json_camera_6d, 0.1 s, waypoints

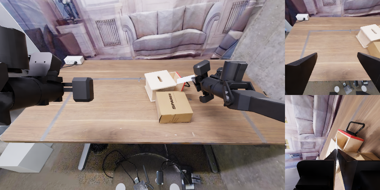R 245 -78 555, -28 -38 88, 39 80 46, 1. L -222 -22 365, 1 -13 99, 100 1 -1, 86. Camera 542, -1 -69 -73
{"right": {"position": [0.245, -0.078, 0.555], "rotation": [0.880, -0.469, 0.073, 0.387, 0.798, 0.463], "gripper": 0.001}, "left": {"position": [-0.222, -0.022, 0.365], "rotation": [0.004, -0.992, -0.126, 1.000, 0.006, -0.013], "gripper": 0.086}}

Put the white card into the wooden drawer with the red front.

{"right": {"position": [0.241, -0.105, 0.573], "rotation": [0.789, -0.614, 0.005, 0.553, 0.713, 0.432], "gripper": 0.000}, "left": {"position": [-0.222, -0.022, 0.365], "rotation": [0.004, -0.992, -0.126, 1.000, 0.006, -0.013], "gripper": 0.086}}
